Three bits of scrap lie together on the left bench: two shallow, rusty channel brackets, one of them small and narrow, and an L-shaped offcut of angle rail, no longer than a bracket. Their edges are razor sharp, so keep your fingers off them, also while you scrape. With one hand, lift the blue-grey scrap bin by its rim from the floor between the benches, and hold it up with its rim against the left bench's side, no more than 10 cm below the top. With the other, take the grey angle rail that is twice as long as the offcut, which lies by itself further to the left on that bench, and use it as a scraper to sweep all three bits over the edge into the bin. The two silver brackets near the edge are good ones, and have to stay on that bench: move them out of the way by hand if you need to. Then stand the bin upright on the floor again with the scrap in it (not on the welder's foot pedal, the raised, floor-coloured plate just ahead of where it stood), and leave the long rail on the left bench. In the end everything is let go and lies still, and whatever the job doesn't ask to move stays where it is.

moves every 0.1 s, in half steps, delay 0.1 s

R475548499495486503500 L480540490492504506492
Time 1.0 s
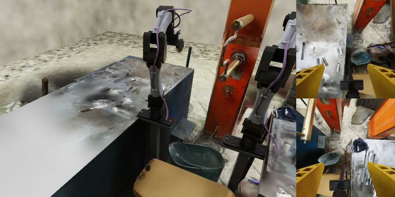C532 R656582462525587542587499451093 L534584527522588542588501452093

R452596497490474503500 L461580479483506511492
R429630497486462503493 L444612472478510513488
R428622502493456499493 L442608468480514514492
R435612512500454496492 L447600470486518512487
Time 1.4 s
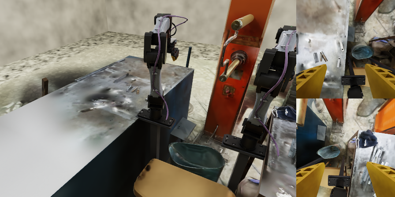C532 R645603459513593534593500464087 L526602522514595527588501452079

R439614517500454496500 L451598473486520512491
R437618522501452497494 L447602475486520512487
R439620525501452497500 L446604475484520512491
R442624531502452499494 L443608474485520514487
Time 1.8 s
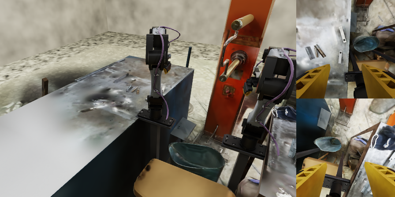C532 R634626458504596527599500487079 L517620517510599514585499447063

R443624534501452502500 L441610475483520515492
R449628541503454496500 L438614477482520518488
R450636544504452494500 L436618478478520520491
R453638550505452488500 L454580487485518514495
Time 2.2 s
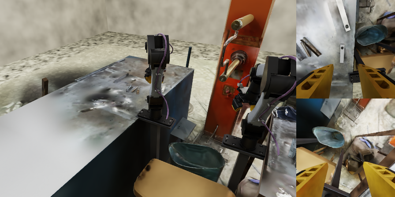C532 R623650459496598520599501512076 L508639512504600502581499442047

R461636557506454486500 L473540495494514510500
R467636565510454484495 L488508503500510504500
R474638569512456483495 L494502496499506503500
R475638572514456482500 L496502491
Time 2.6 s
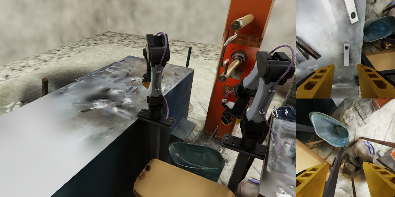C532 R615675462494599512593501536071 L505643513500600502578501438047

R475638577514454482500 L497502488
R473638578514454482500 L497502488
R474636588516452483500 L498502487
R472636589514452484495 L498502487
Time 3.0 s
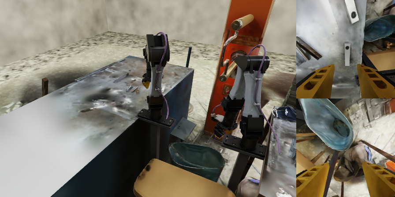C532 R610700467498600508582497557071 L505643513499600502577501437047

R472638578510452484495 L501502488
R470642566505452484500 L502500490
R468644553501452484500 L502500490
R481596529500466487500 L501500493
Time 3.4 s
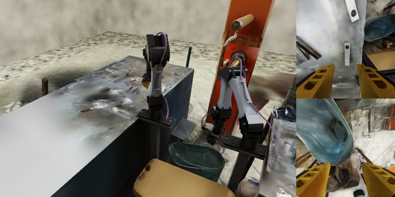C532 R604724479501599511566491575067 L505644512499600501577501437047

R494548510498480492500 L502500495
R505510497499490494500
R507506492497496495500
R507506492497496495500
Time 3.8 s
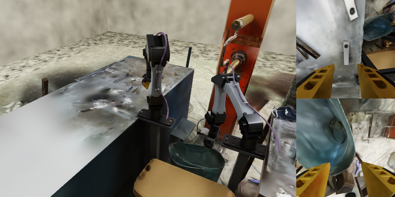C532 R602729481502599512559489580067 L505644512500600499577500437047

R506506490
R506506490
R504506489
R502506490
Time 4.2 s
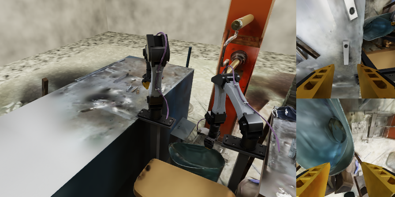C532 R603729481504599512558488580067 L505644512500600499577500437047

R501504493
R500502496
hold
hold
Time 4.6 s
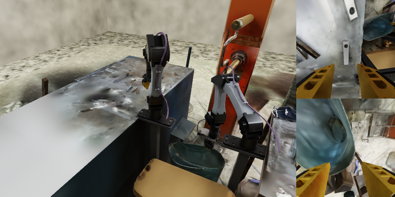C532 R603730480504599512558488581067 L505644512500600499577500437047

R511542522 L499528498
R522582545498496501500 L498558496
R523610542 L497572499
R525610519 L495568513507500501500
R515592495492498502500 L494548528512500501500
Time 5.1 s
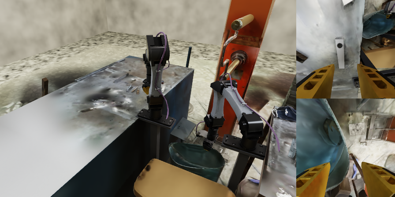C532 R605745489505599515557485581067 L505653507500600493577496437047

R506580490492498502500 L493534530514500502500
R504556489492500502500 L494520529513500500500
R505540493494502501500 L494512525512500501500
R505518493494502501500 L494508521509500500500
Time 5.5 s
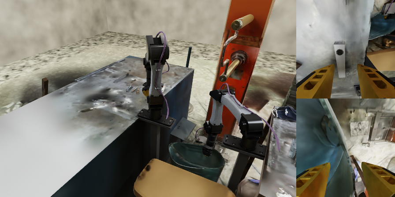C532 R606757489505599514556486582067 L505656508500600497577498437047

R505508488495502503500 L495506518507500501500
R505504487493502504500 L496506515
R506502486493502504500 L497506512
R505502487494502501460 L496506511504500500460
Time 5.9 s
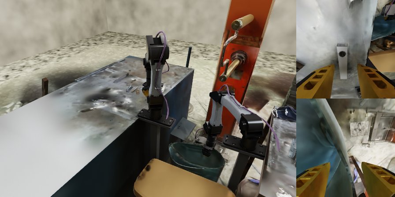C532 R606757490505599515556485582067 L505657510500600498578499437047

R504502485494502501460 L497504508503500501460
R502502486494502501460 L498502505502500499474
R501502488496502502473 L500500504500502500483
R501502493496502502484 L499500503500502500483
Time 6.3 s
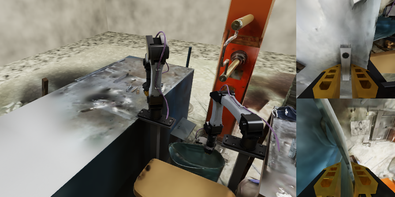C532 R606757489505599513556486582014 L504657510500600499578500437018

R501502493496502502490 L499500503500500500483
R501502493496502502490
R501502493496502502490
R501502493
R501500493
R501502493
R501502493
R501502493
R501502493
R501502493
R501502493
R501502493
R500502491
R501502493
R500502491
R500502491
R499468489 L508458521
R496434487 L515416539
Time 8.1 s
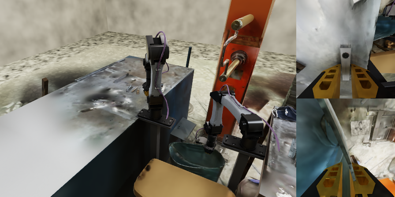C532 R606757489505599513556487582011 L504657510500600499578500437018

R491402487 L531418585500496500490
R481372498 L546440611497492499490
R462354527508510507490 L556478615490486498490
R446344558517524512490 L559490616488484499490
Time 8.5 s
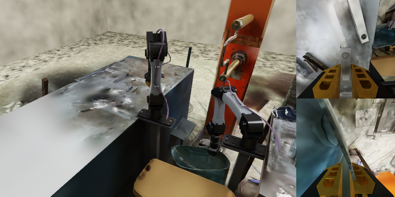C532 R611748474512599501558493581011 L509649530500600502577502436018

R431340576526538512490 L558484623493482499490
R422342583530548512490 L559478629496482500490
R422344574530554512490 L557480621496482500490
R427348551524556513490 L555482611493482499490
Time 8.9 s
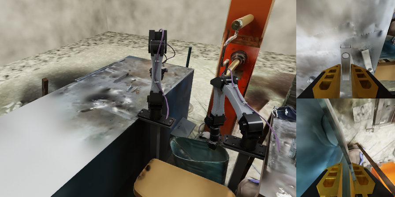C532 R606729477515599503572487568011 L518649556500600503580502440018

R431350532519558511490 L548492588491484500490
R436352509511556508490 L543502570489484501490
R437356495506556508490 L531522532487488502490
R438356488505554506490 L523538506487490502490
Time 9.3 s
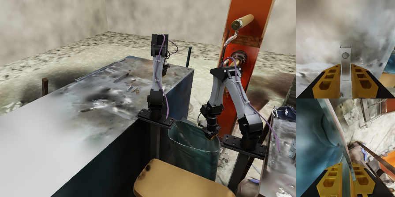C532 R600713478516599505586484548011 L523651572500600505582503443018

R438354497508556507490 L514536487487494502490
R437350508514556506490 L510526488492494502490
R437358522520554508490 L511512490496496500490
R438366528524550508490 L512504492
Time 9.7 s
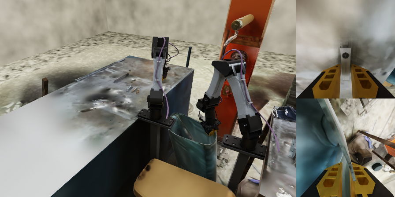C532 R596695470521598493596481522011 L524657573500600500583500445018

R442388535525538510490 L512502492
R446402540523530511490 L510500493
R450422544524518513490 L510500493497496499523
R454436547524510513490 L512500492497496499523
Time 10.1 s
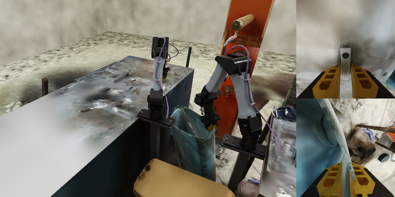C532 R594687468523597491597478505011 L524657573500600500584500445020

R455442549525502515490 L510500493497496499519
R453444554526498516490 L509500491
R453446559526496516490 L505500493
R451446560528496517490 L501500493
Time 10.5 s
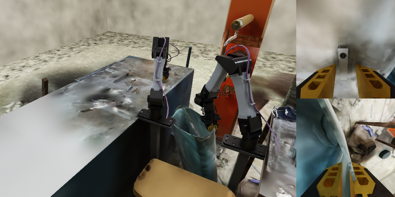C532 R594686467524596488597476503011 L526657572500600500584500446039

R452448561528496517490
R459456558526498516490
R469468551522500514490
R483480537518502509490
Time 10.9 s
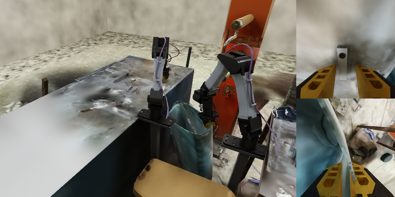C532 R589681472518598496598482503011 L526657572499600500585500447039

R493492521511502504490
R499500512
R503504505
R504504503
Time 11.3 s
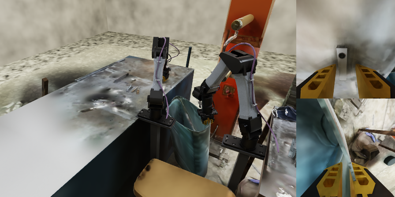C532 R588679474516599499599484502011 L526657572500600499585500447039

R502502504
R502502504
R502504504
R502502504
R502502504
R502502504
R502502504
R502502504
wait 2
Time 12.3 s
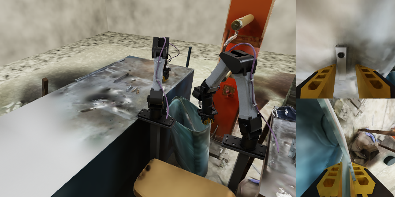C532 R588679474517599500599483502011 L526657572500600499585499447039

L501456493
L499414485
L500408446501488502500
L502404419507476501500
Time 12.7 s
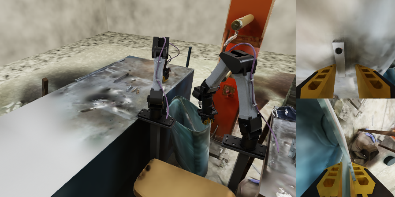C532 R588679474517599500599483502011 L525654568499600494585498447039

L503422387509466500505
L505450384512462501505
L506472395513460500505
L507482405515460499500
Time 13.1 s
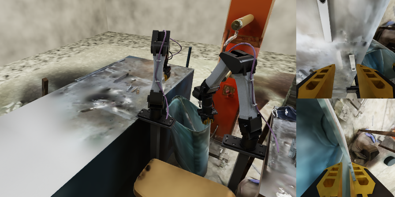C532 R588679474517599500599483502011 L525645543499600491592498461044

L508484454518468500500
L507484496519478497500
L510490529517488498500
L507496528515492499500
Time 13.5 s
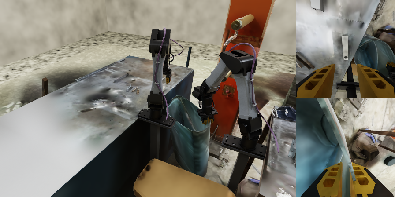C532 R588679474517599500599483502011 L526643535499600494596499471045

L505496524513494498500
L504496522511496499500
L504494518509498500500
L502494513506500499500
